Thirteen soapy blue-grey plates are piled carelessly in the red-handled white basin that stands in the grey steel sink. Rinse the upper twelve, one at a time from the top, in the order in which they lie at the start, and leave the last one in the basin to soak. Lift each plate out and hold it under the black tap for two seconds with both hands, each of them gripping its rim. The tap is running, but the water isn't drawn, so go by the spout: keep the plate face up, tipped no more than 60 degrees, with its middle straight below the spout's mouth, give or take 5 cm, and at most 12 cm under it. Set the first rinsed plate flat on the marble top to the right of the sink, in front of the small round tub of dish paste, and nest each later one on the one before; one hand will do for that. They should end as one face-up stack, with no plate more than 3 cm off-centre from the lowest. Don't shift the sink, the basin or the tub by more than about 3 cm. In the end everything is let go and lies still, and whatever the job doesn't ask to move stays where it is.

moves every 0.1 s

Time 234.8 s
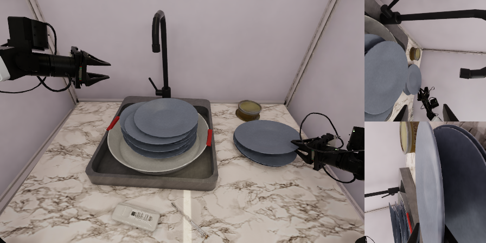C540 R602616364456544578527590465023 L444561385577533554528406518038

R504531478460505484500
R511532462466505489500
R518526453473504492500
R516501457483501496500
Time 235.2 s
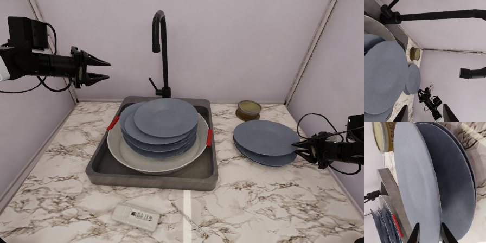C540 R603617360462563568534578447023 L444561385577533554528406518038

R512478467490498498500
R485464484495489503500
R461461495496483507500
R435483505494478510500
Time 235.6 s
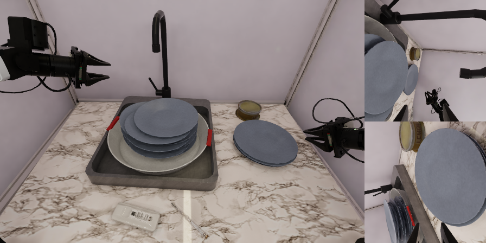C540 R602599360456556571539583459023 L444561385577533554528406518038

R419503511492476511500
R413517517490476512500
R417522525491479511500
R421516532494481510500
